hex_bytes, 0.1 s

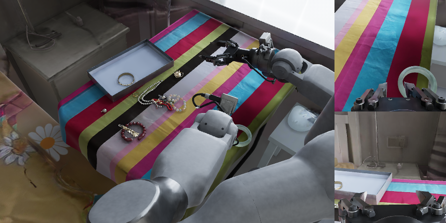R 147 728 869, -82 24 52, 53 0 85, 88. L 187 782 552, 28 77 58, 90 0 -43, 31. Camera 841, 0 79 62, 100 0 0

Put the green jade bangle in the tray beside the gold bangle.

8008008008008008000007FE81C7FC800800800AB6
